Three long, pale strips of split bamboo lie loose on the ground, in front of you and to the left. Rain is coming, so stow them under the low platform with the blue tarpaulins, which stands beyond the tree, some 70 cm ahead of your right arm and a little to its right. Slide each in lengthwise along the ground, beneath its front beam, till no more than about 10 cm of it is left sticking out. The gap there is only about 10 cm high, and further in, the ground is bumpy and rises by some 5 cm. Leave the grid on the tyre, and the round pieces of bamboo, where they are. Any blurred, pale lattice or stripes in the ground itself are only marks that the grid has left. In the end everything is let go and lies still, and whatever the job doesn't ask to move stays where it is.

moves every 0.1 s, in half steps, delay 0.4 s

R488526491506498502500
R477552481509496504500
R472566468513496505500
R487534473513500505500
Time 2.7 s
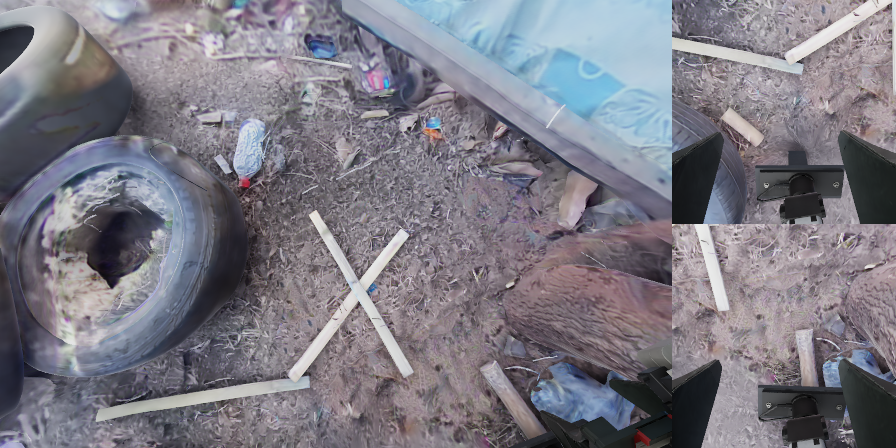C578 R566583216483589542593500537087 L460581180484587546594499534087

R488532476515502506493
R480542479519502507493
R475558469517500506495
R489536479511502504500
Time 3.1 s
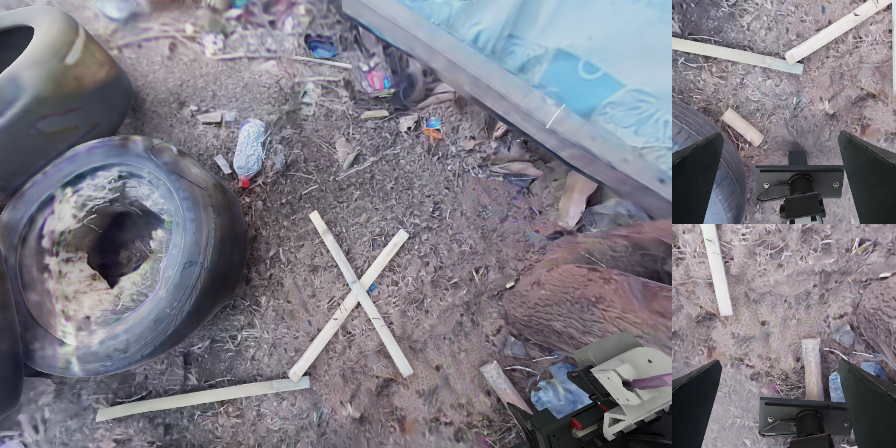C578 R561593213481588543591500541087 L460581180484587546594499534087

R490536481513504505500
R480542484518504509500
R476558474518500509500
R488538482513504505500
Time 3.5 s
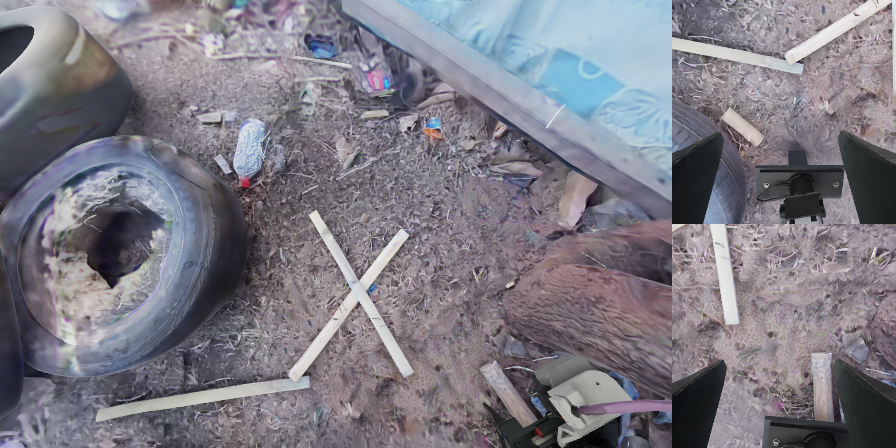C578 R557603209477585548590500544080 L460581180484587546594499534087

R489538483513504505493
R480542486518504509493
R476558478518502509500
R489538485513504505500
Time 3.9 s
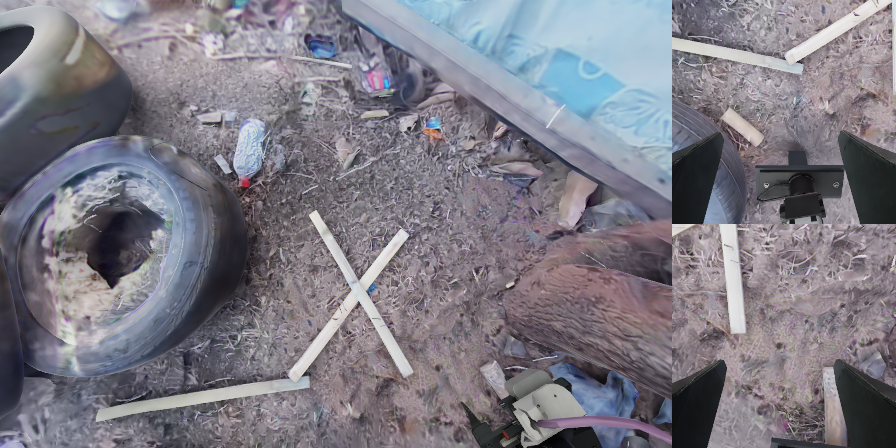C578 R553613205473581552589500546080 L460581180484587546594499534087

R491538486513504505500
R479540488517504511500
R474558477518502509500
R489538485513504505500
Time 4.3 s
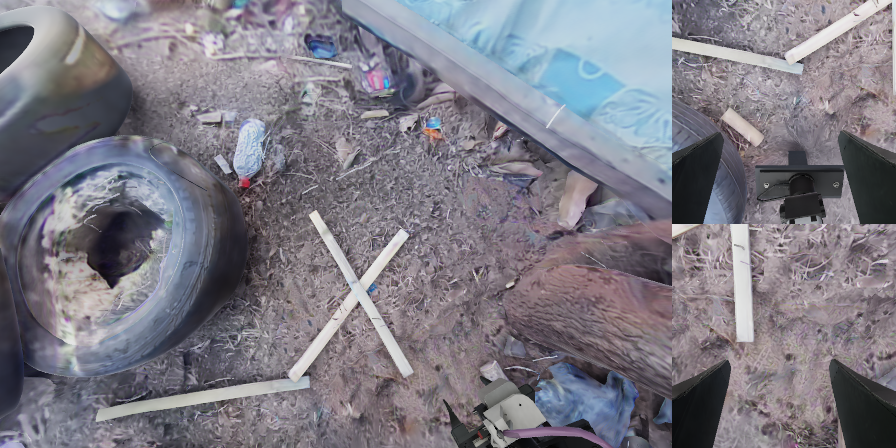C578 R549623202469577556587500549074 L460581180484587546594499534087

R489540489513504505493
R480550490516504508493
R476570478517502506495
R493552484511504500500
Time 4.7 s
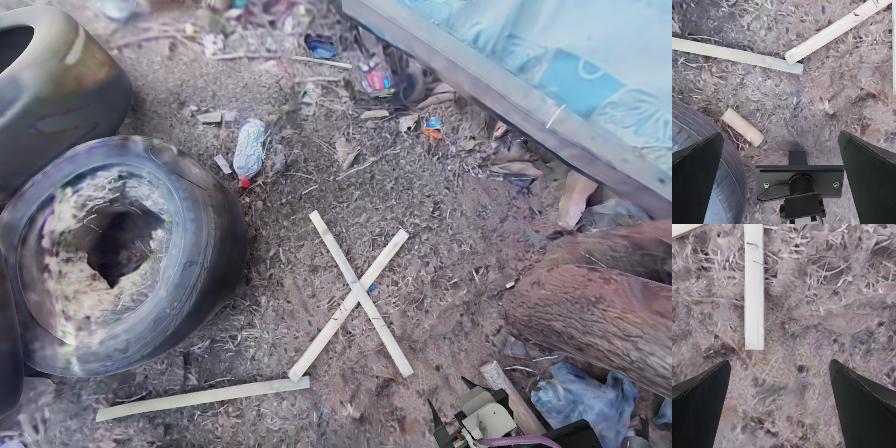C578 R544631198464572560586500551074 L460581180484587546594499534087

R498550489510506502500
R490552492514506508500
R491568484513504505500
R504556489511506500500
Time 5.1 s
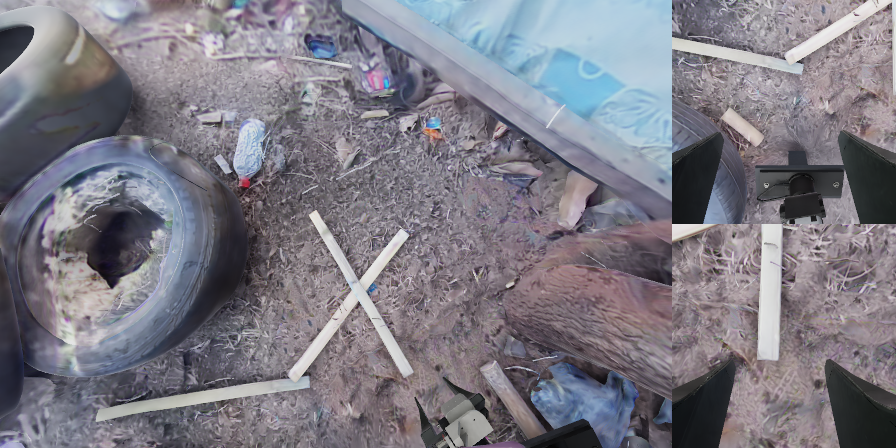C578 R540641194460566563585501553067 L460581180484587546594499534087

R508542495511506500500
R505532498509506504500
R508534497507506503500
R510532497506506500500
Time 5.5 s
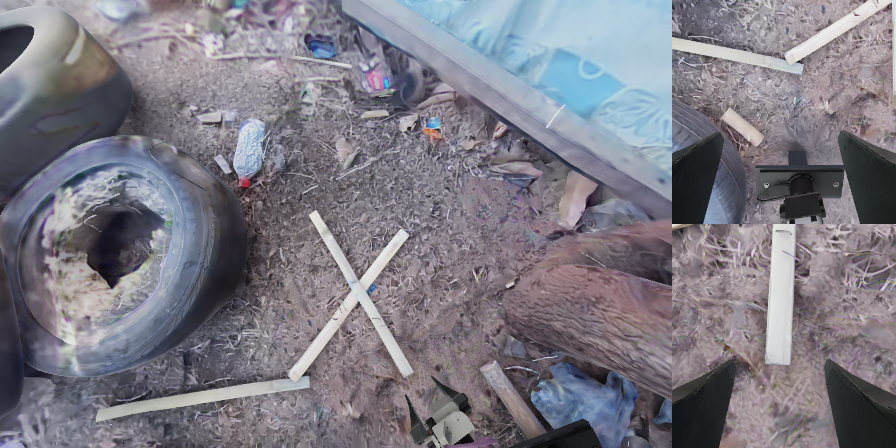C578 R537651191457561566584501554066 L460581180484587546594499534087

R507524498506506502500
R506518500506506502500
R506514500506506502500
R504512500506504502500
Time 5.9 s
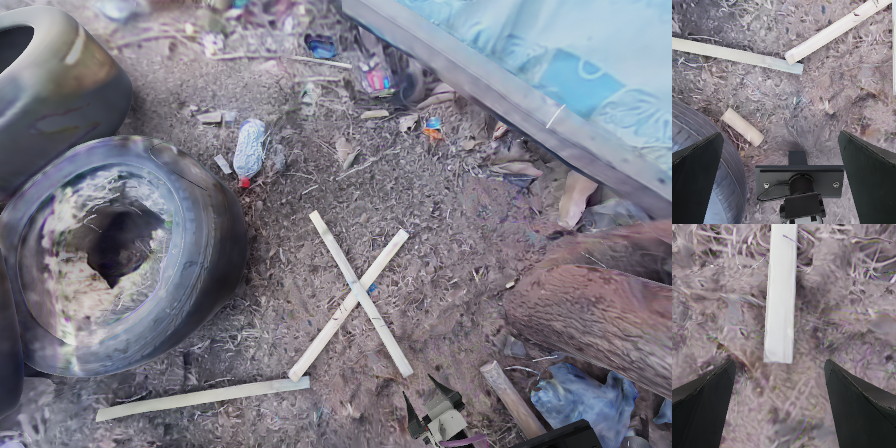C578 R537658190457559568584500554066 L460581180484587546594499534087

R504512500506504502500
R504514500506504502500
R504508500506504502500
R506502500504504501500
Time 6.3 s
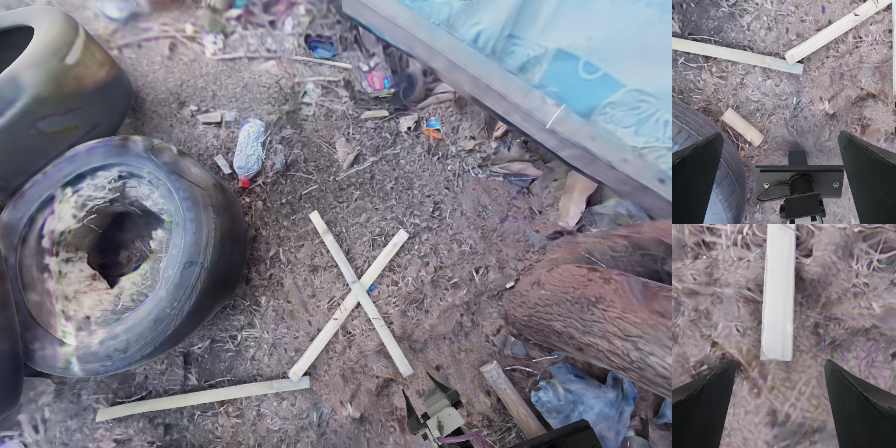C578 R538662190457558569585500553066 L460581180484587546594499534087

R503496503504504501500
R501494503503504503500
R501494503503504503500
R501494503503504503500
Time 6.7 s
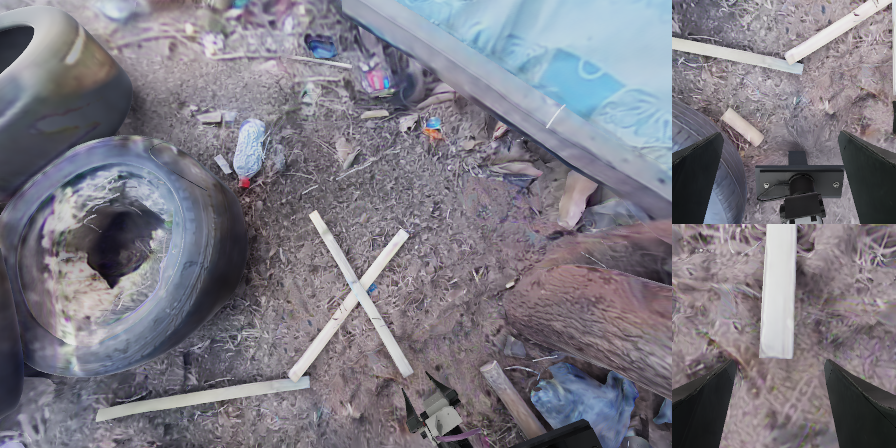C578 R538664189457557570585499553066 L460581180484587546594499534087

R501494503
R499496502
R497496501
hold
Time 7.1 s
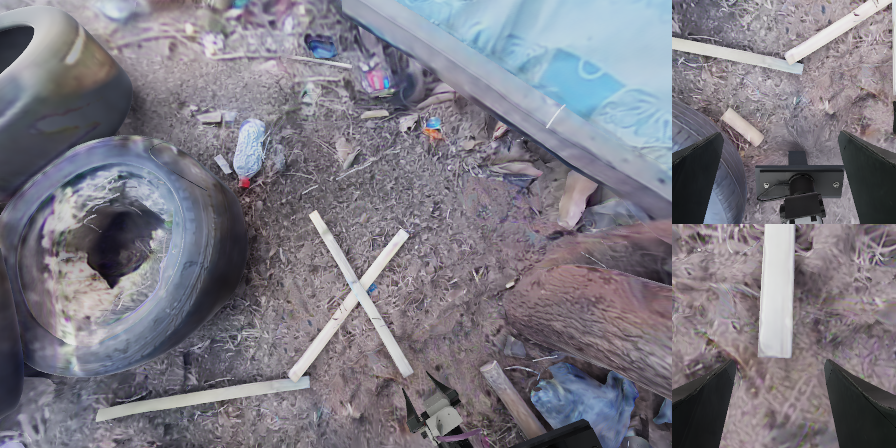C578 R539664189457557570585499553066 L460581180484587546594499534087

hold
hold
R491514507504500501500
R486528514506502502500
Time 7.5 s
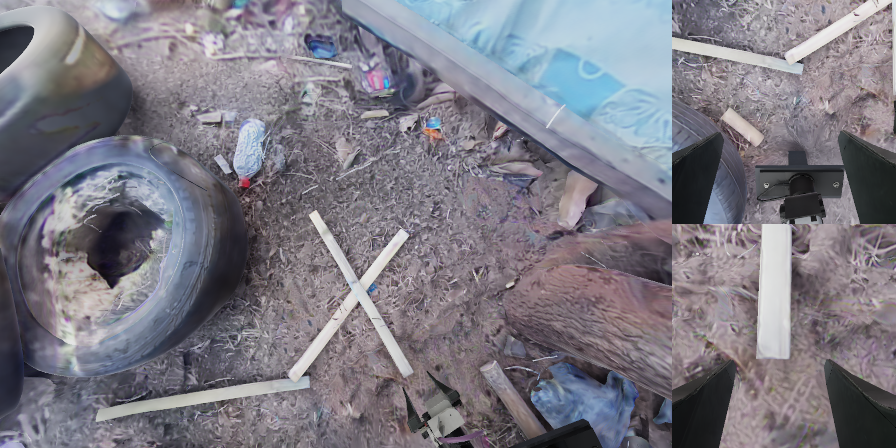C578 R539664189458556571586499552066 L460581180484587546594499534087

R498534512504500495500
R503536514503500493500
R495530518506500496500
R502534518505502491500
R504530517504502491500
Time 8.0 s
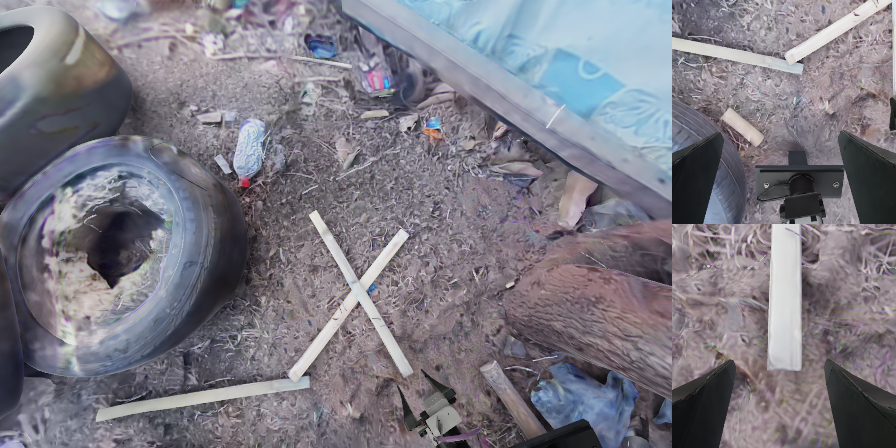C578 R536665190456553572586503551066 L460581180484587546594499534087

R495520518504502495500
R491518518
R491516518505502498500
R491516518505502498500
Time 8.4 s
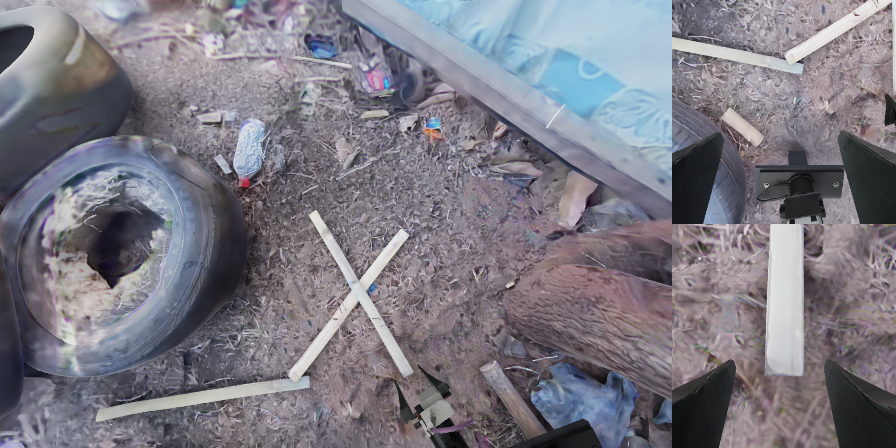C578 R535670191455552573586502551066 L460581180484587546594499534087

R491516518506502496500
R494514517504502495500
R494510515
R497506514
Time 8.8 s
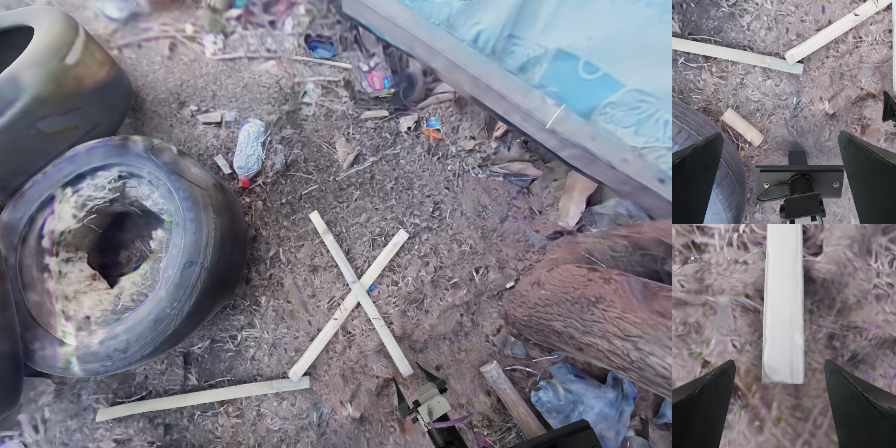C578 R534673192455551574586502551066 L460581180484587546594499534087

R495504513
R496504511
R496504511
R498504512
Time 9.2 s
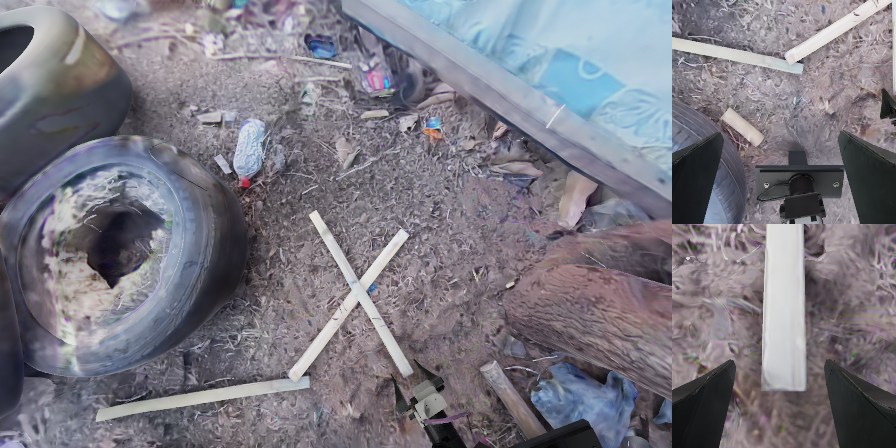C578 R534674193456550575586501550066 L460581180484587546594499534087

R499502508
R499502504
hold
hold
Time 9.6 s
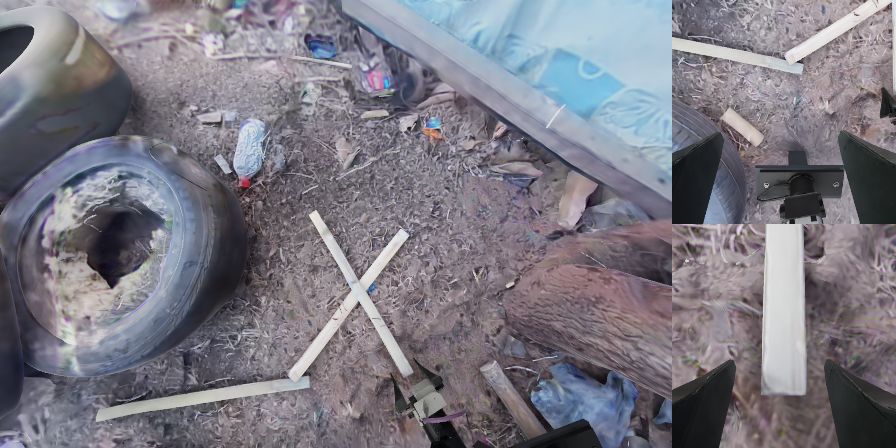C578 R534675194457550575587500550066 L460581180484587546594499534087

hold
hold
R500500500500500500460
R500500500500500500460
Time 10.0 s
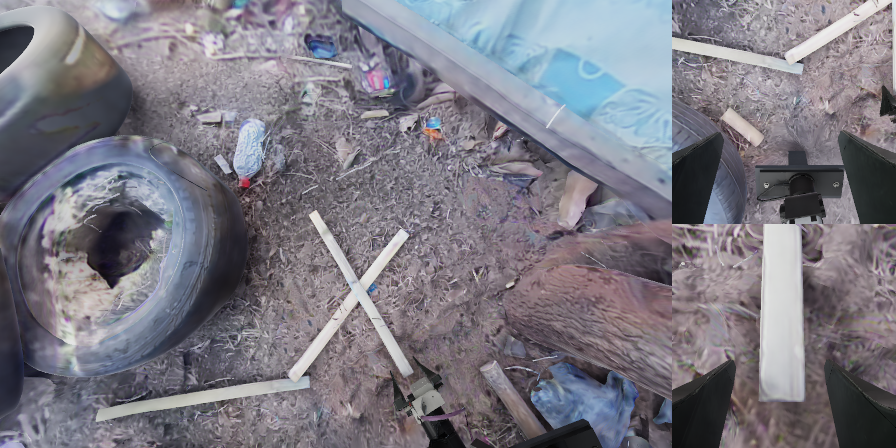C578 R533675194457550575587499550066 L460581180484587546594499534087

R500500500500500500460
R500500500500500500470
R500500500500500500470
R500500500500500500470
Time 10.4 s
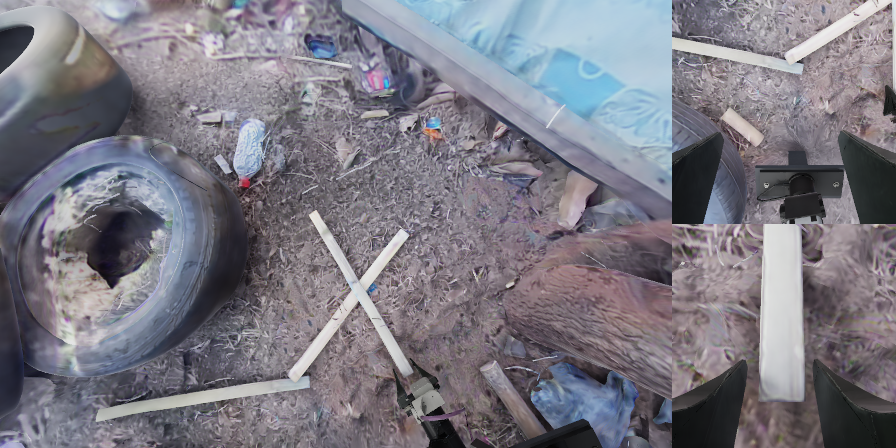C578 R533675194457550575587499550040 L460581180484587546594499534087

hold
hold
hold
hold
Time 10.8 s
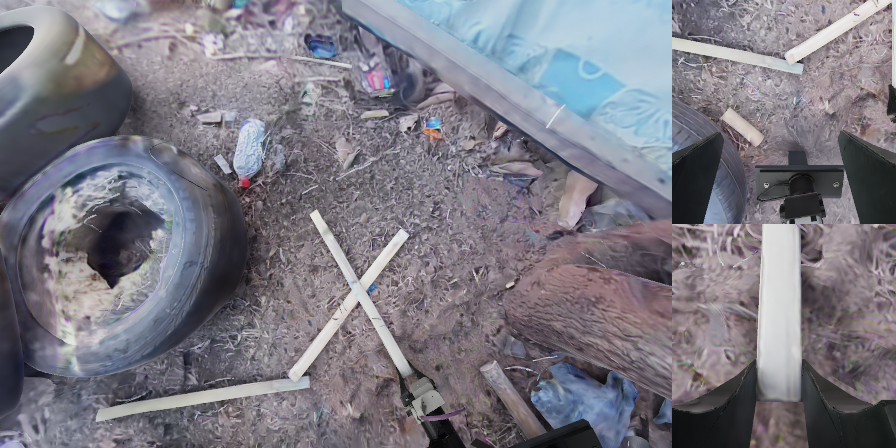C578 R533675194457550575587499550030 L460581180484587546594499534087

R498470506498502499490
R495440509494504498490
R492436510495504502490
R481422521498512512490
R478416530498520512490
R477422527498518516490
R473436541506528524490
R488462553508538518490
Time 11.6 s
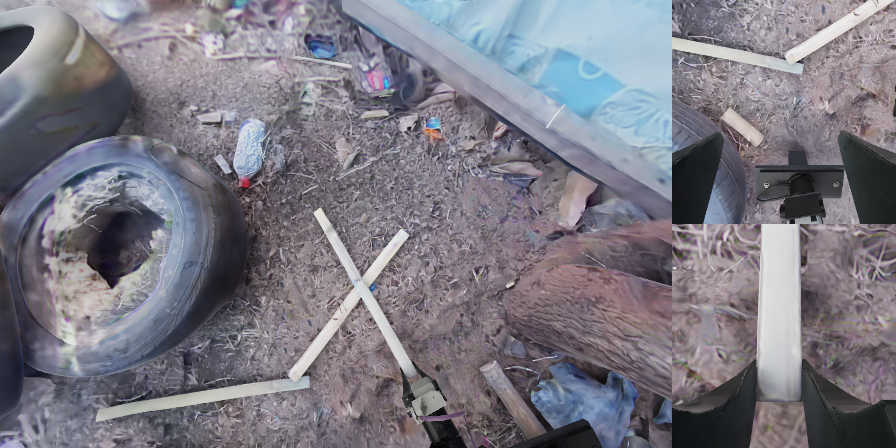C578 R536670196463555575587493549030 L460581180484587546594499534087

R505478564510548512490
R511486571513554511490
R514488570515556512490
R513486572517556511490
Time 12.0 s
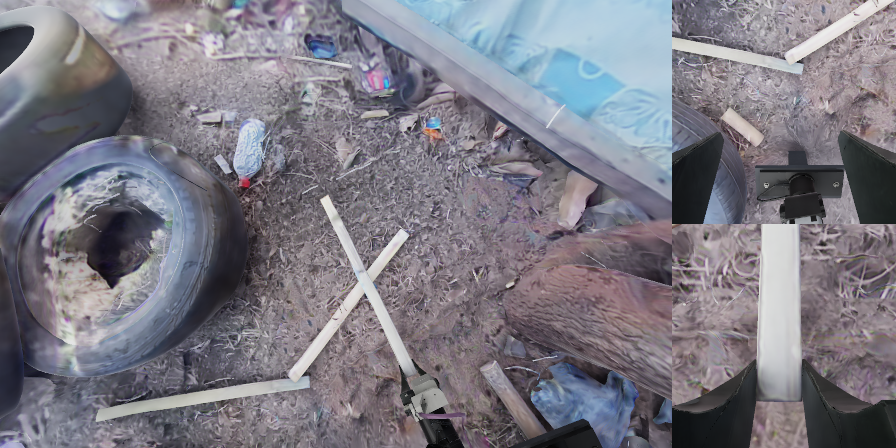C578 R534662200469556577591495540030 L460581180484587546594499534087

R513484573519556512490
R513484573519556512490
R514484574520556510490 L506528511496510500500
R514482574522556510490 L516554521492522499500
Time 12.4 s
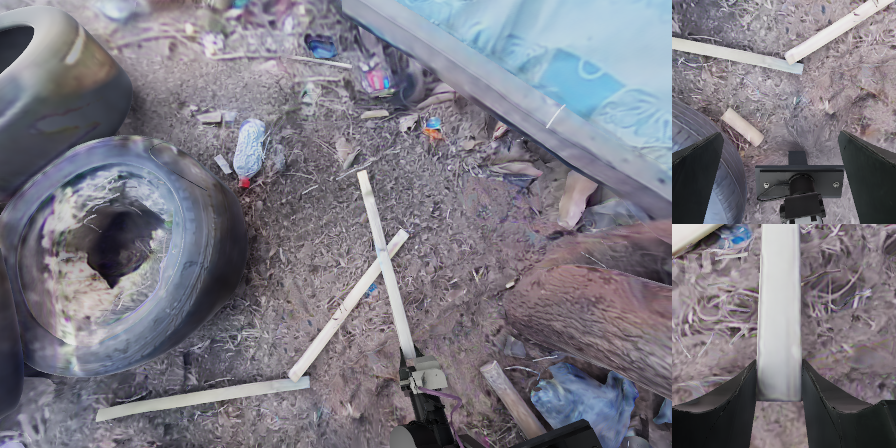C578 R535663210488553584598494517030 L460581180484587546594499534087

R509480555521540512490 L515546517494520500500
R513480561523540513490 L519546518494526500493
R522482571521542506490 L522552526496530499493
R517484562519534505490 L521544519496526499500
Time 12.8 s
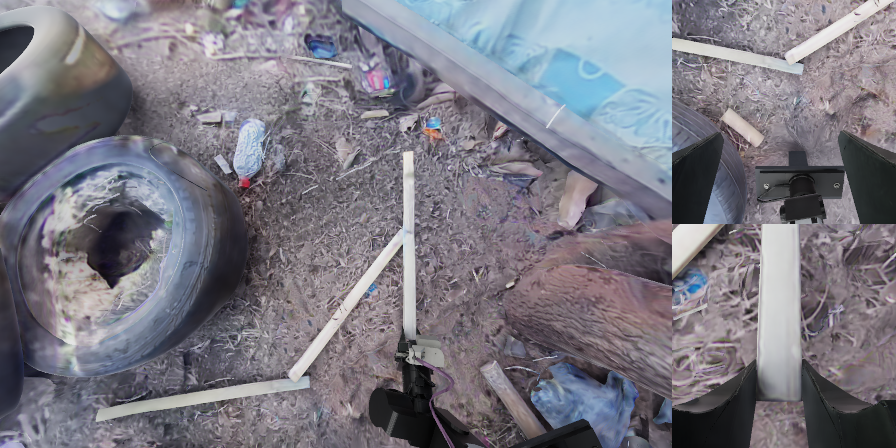C578 R538664220512551585599491491030 L460584181485588545594499533087

R522484566521532506490 L521542517496526499500
R527482570521532502490 L519542522498526499500
R529484575520532499490 L523548524497528497500
R538484581518530498490 L523552524494528498492
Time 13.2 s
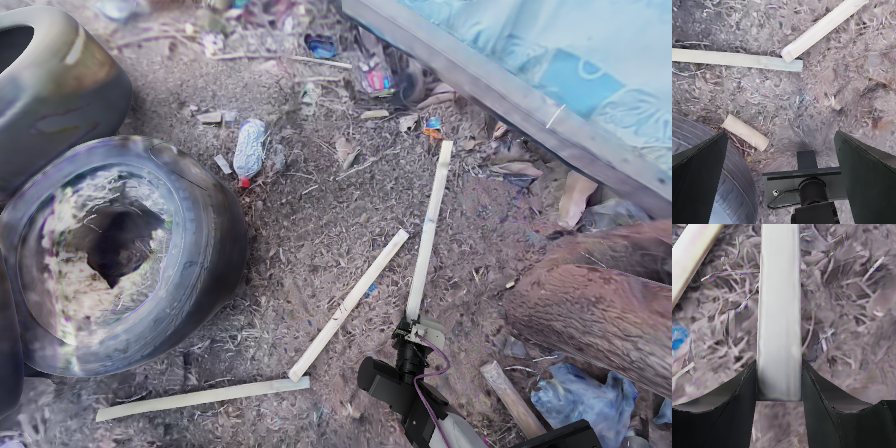C578 R540664230529547583595494470030 L462593184490591541597500522081

R539484582518526498490 L523556524493528497492
R538484579517524496490 L523556524493528497500
R542484580514522492490 L523556524493528497500
R544482581514520491490 L522556526494530498500
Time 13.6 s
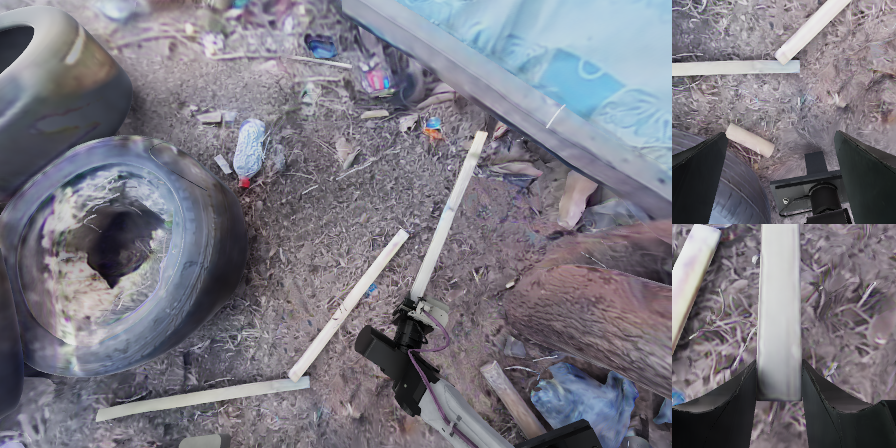C578 R544665240541544580590496456030 L465600187495592540599501511079

R542482574512516490490 L523554524494528498500
R543484572511514487490 L523558524493530497493
R546484576508512486490 L523560524492530499493
R544484570508510486490 L521556523493528497500
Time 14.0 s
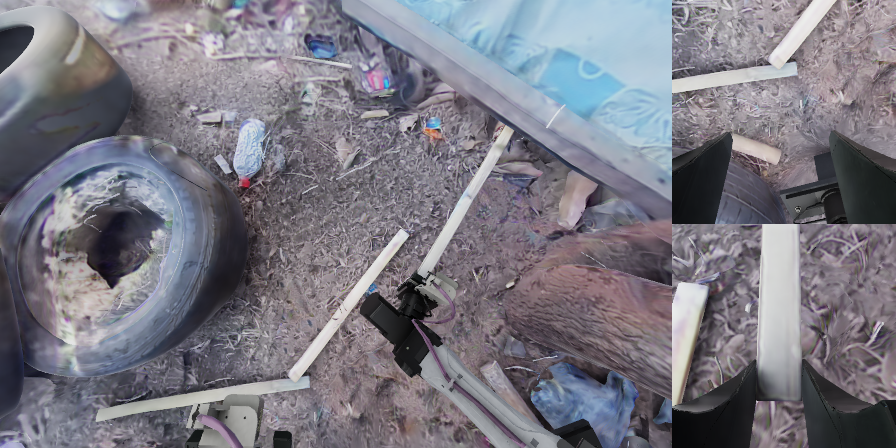C578 R550666253551542575583500444030 L467609190500593536600501499073

R546484569506510485490 L522556521494528500495
R546486569503510486490 L523558524494528500500
R543486566503510486490 L524556522494528500500
R544486568504510489490 L522558521492528499500
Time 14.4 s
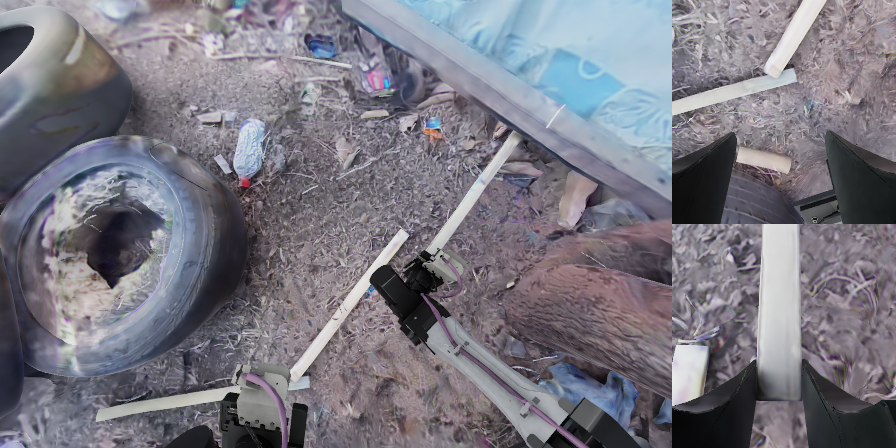C578 R556666266556539573579502438030 L470619194504595531599500486067

R544488570504508489490 L522560521494528500500
R541488565504508489490 L520556521494528500500
R544490564502508488490 L523560519491528501493
R545492567502508490490 L522562521493530502493
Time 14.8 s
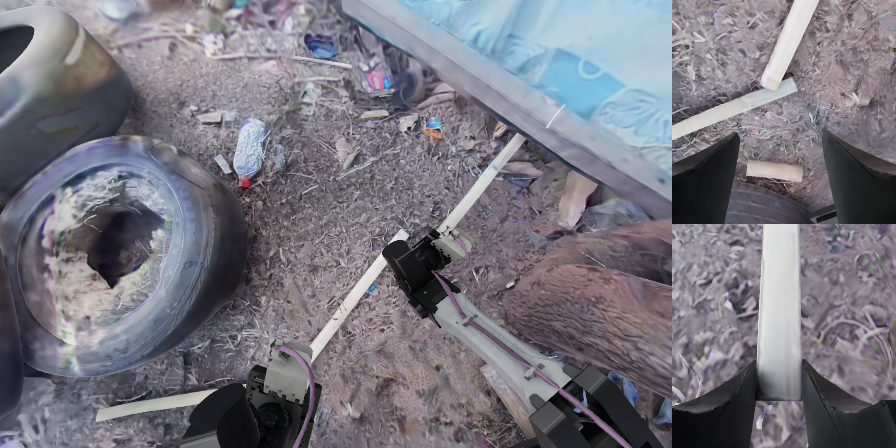C578 R563666278561537571576501435030 L472628197507596527596500473062

R540492563501508492490 L521558519493528502500
R545492562501506492490 L519560518492528503500
R546492565503506493490 L517562522492530503500
R541494556501504492490 L516556519492526503500
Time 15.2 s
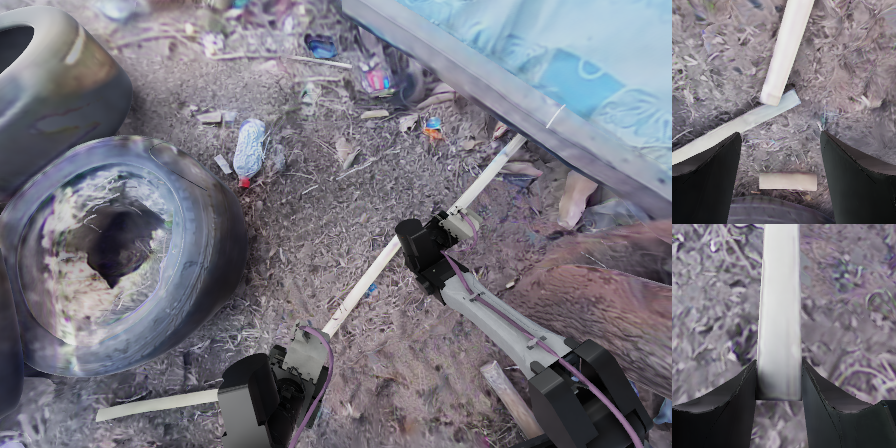C578 R569667289564534569573501432030 L475637201510597522592499461058

R547496557500502494490 L513562516494526504493
R550496560500502494490 L511566521496524505493
R540496552 L509562514496522505500
R545498551500500494490 L507574503494516504500
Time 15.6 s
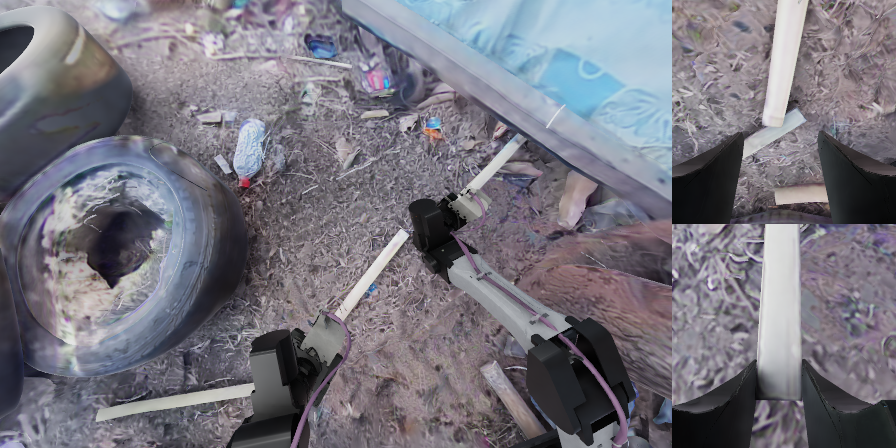C578 R577667300567532567570500429030 L478646204512598516586498449056

R547498557 L503580499497510503500
R538498547 L502568494495506502500
R544498547501498496490 L502544488493504502500
R542498548 L502520494
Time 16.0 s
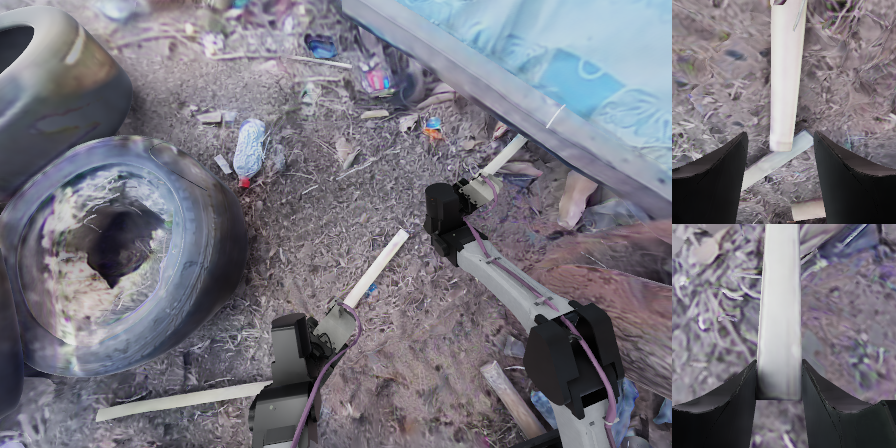C578 R586668309570530565569499427030 L480656208512598514580498440049

R535498548 L502508501
R522498532501498496490 L502506501
R518496526 L503506499
R514496525 L503506499
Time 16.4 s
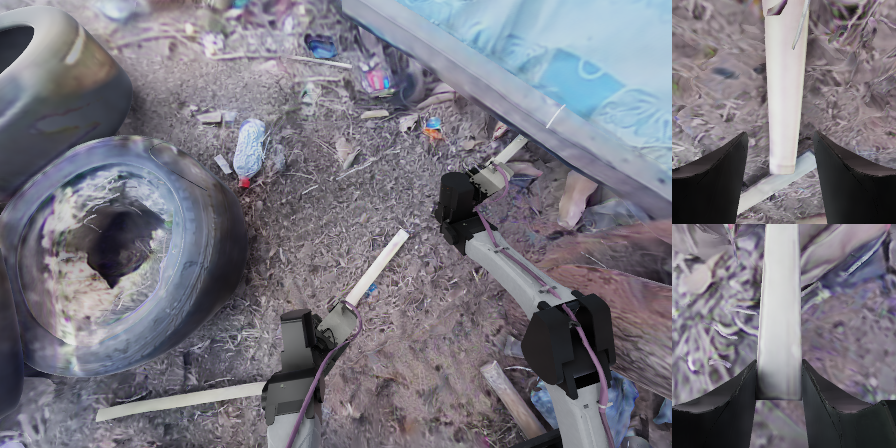C578 R594669317570528565568499427030 L480665207512599511579498439049

R518498526 L503506499
R521500523 L501506498
R521502519 L501504498
R518504515
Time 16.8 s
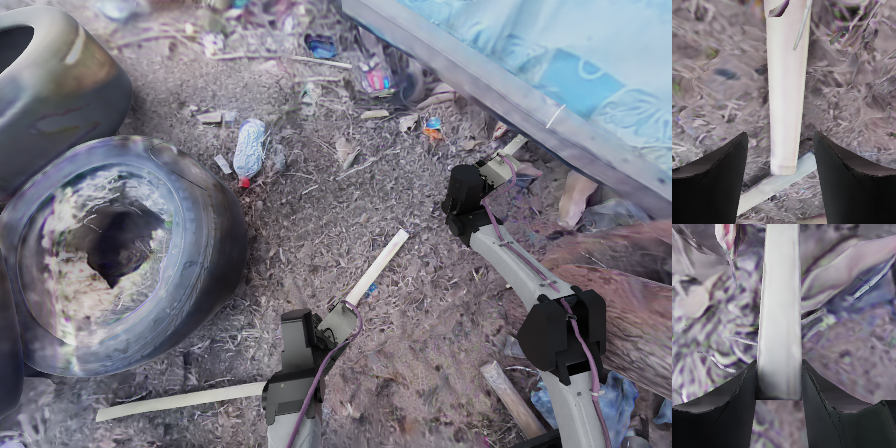C578 R598669322571527566568499427030 L480665207511599512579498439049

R516506515
R518506515
R517508513
R514508508
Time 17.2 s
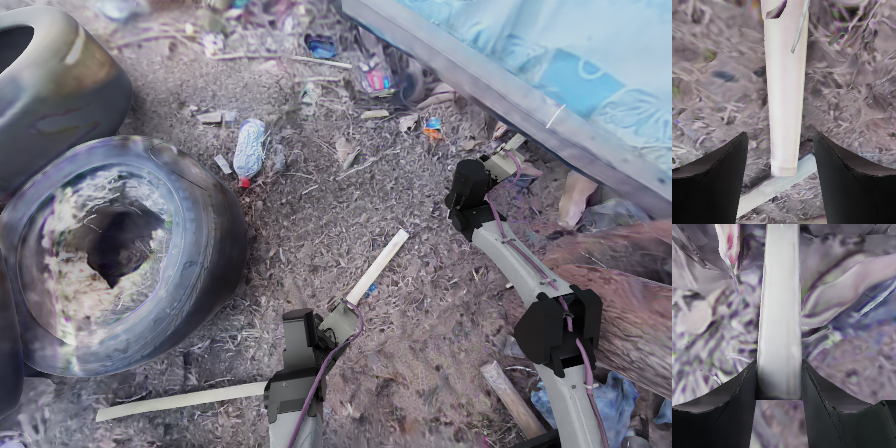C578 R601669325570526566569499427030 L480666207511599511578498438049

R511510504
R507510503
R507510503
R506510500
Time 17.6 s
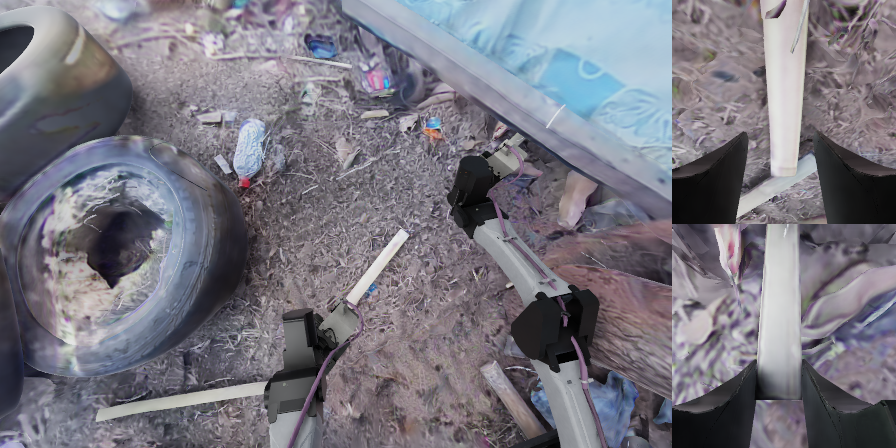C578 R602668327570525566569500427030 L480666207511599511578498438049

R506512500
R506510500
R504510500
R504510500
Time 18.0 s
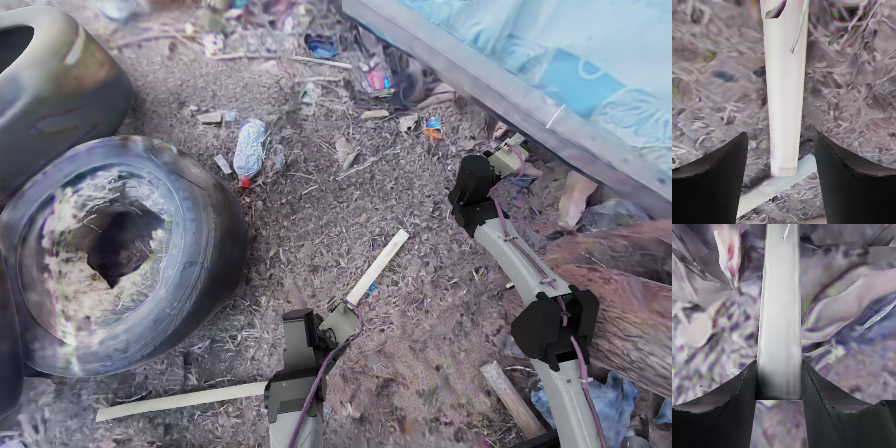C578 R603668328570525566569500427030 L480666207511599511578498438049

R504510500
R503510499
R503510499 L501506498
R503510499 L503512499
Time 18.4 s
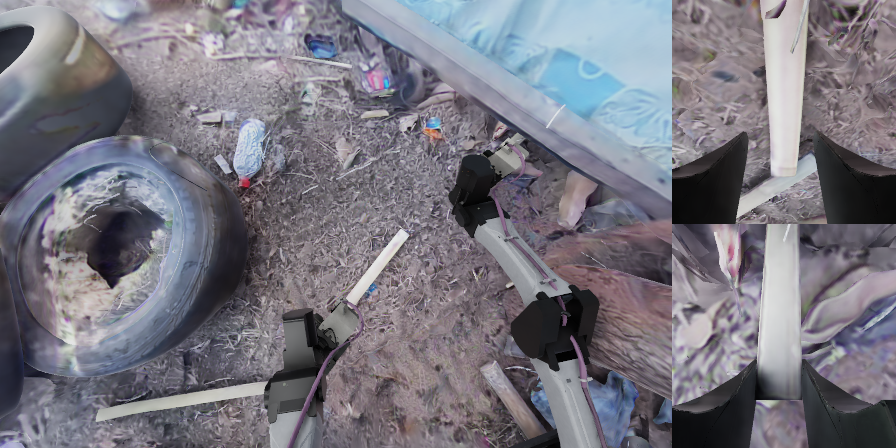C578 R603668328570525566569500427030 L480666207511599511578498438049

R503510499 L503516497
R503510497 L504518495
R503508497 L504516495
R503510497 L503516497
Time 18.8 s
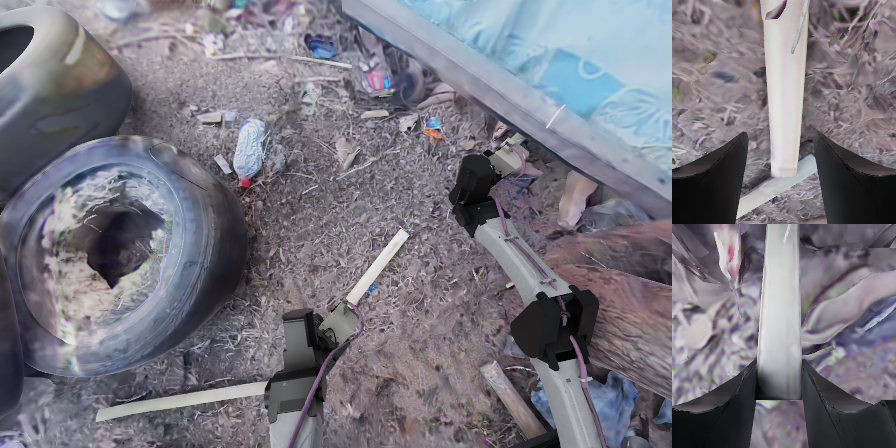C578 R603668328570525566569500427030 L480666207511599511578498438049

R503508497 L503516497
R503508497 L501516496
R503508497 L501514496
R503508497 L501514498
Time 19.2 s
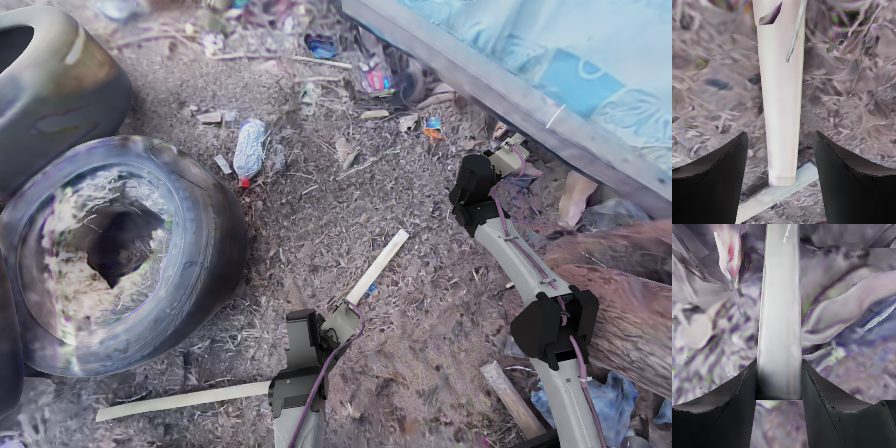C578 R603668328570525566569500427030 L481669207511599511578498437049

R503508497 L500516500
R503508497 L501514498
R503508497 L501514498
R503508497 L501514498
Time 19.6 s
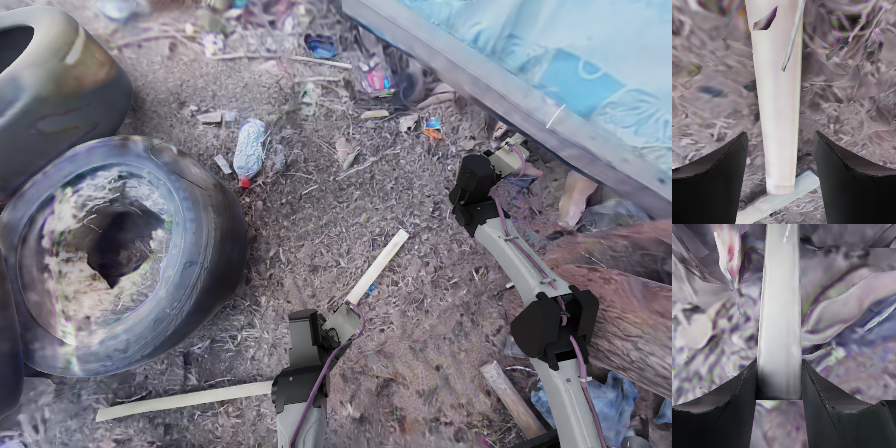C578 R603668328570525566569500427030 L481672206511599511578498437049

R503508497 L500512500
R503508497 L501514498
R503508497 L500514500
R503508497 L501512498
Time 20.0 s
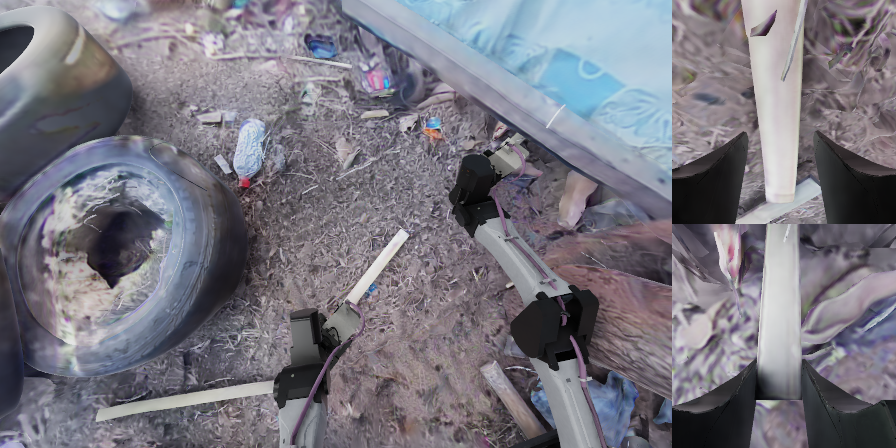C578 R603668328570525566569500427030 L481674206511599511578498437049

R503508497 L501514498
R503508497 L501516498
R503508497 L500514500
R503508497 L501508498500496500493
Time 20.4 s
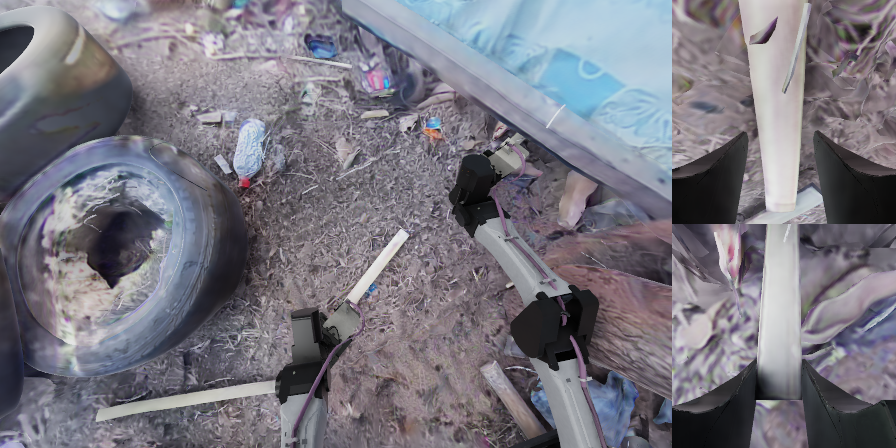C578 R603668328570525566569500427030 L481677206511599511578498437049

R503508497 L500502500500496500493
R503508497
R503508497
R503508497
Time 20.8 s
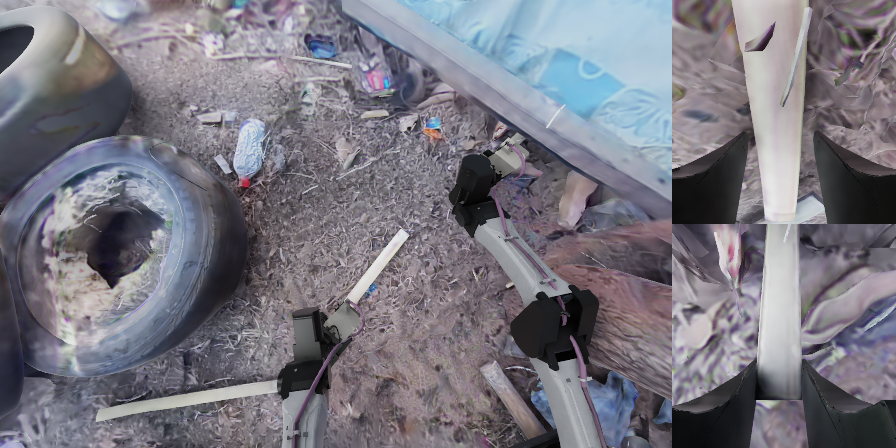C578 R603668328570525566569500427030 L481679206511599511578498437048

R503508497
R503508497499500497514 L501500498500498500460
R503508497499500497510 L501500498500498500460
R503508497498500499508 L501500498500500500468
